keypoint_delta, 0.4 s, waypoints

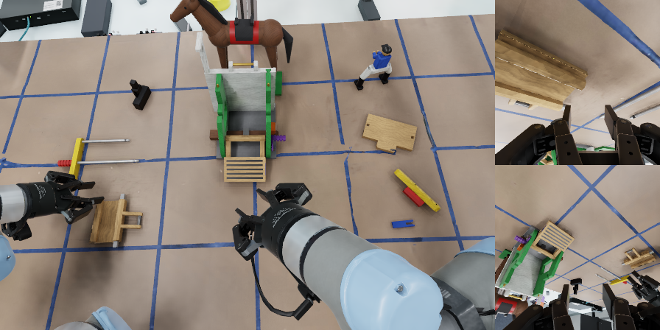R -19 522 156, -42 75 52, -73 7 -68, 43. L -421 732 257, 45 81 38, -60 -5 80, 43. Camera 791, -5 91 40, 100 5 0

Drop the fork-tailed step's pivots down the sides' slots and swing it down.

R500500500503499503497500497 L548490485544514442483510408
